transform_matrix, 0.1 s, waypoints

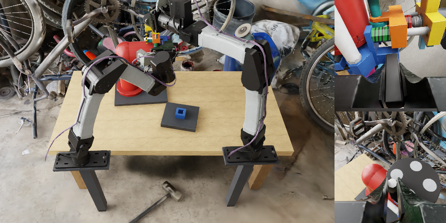R 410 52 820, 77 63 -10, 63 -77 6, 14. L 412 -21 705, 98 13 12, -10 -9 99, 18. Camera -578 26 1402, 66 -3 -75, -4 -100 0
right matrix: 0.035 0.633 0.773 0.410 0.110 -0.771 0.627 0.052 0.993 0.063 -0.097 0.820; gripper: 0.014
left matrix: -0.144 -0.105 0.984 0.412 0.987 -0.090 0.134 -0.021 0.074 0.990 0.116 0.705; gripper: 0.018

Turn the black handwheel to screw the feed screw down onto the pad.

right matrix: 0.032 0.632 0.774 0.413 0.087 -0.773 0.628 0.056 0.996 0.047 -0.080 0.822; gripper: 0.000
left matrix: -0.192 -0.075 0.978 0.417 0.975 -0.127 0.182 -0.017 0.110 0.989 0.097 0.693; gripper: 0.000
